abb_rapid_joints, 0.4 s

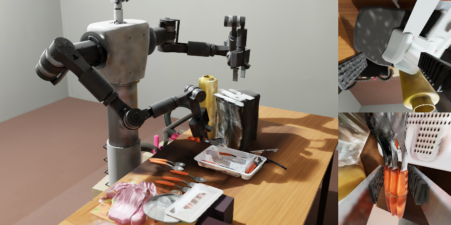R joints -47 105 32 -69 32 84 54, 412 135 87, 12 31 -94, 17 -94 -29, 35. L joints 6 54 129 103 82 137 -67, 459 398 352, -1 -2 -100, -1 -100 2, 80. Camera 1299 -1473 894, -53 78 -34, 83 56 0
T_ROB_R: MoveAbsJ [-47.3,105.3,31.6,-69.0,31.6,84.4,54.1], vmax, fine, tool0;
T_ROB_R: g_MoveTo 34.7;
T_ROB_L: MoveAbsJ [6.0,53.5,128.6,102.7,82.3,136.9,-67.1], vmax, fine, tool0;
T_ROB_L: g_MoveTo 80.0;

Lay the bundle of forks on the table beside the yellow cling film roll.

T_ROB_R: MoveAbsJ [-52.7,109.2,26.8,-70.1,32.1,79.9,51.5], vmax, fine, tool0;
T_ROB_R: g_MoveTo 0.0;
T_ROB_L: MoveAbsJ [6.3,53.4,128.6,103.0,82.3,136.8,-67.1], vmax, fine, tool0;
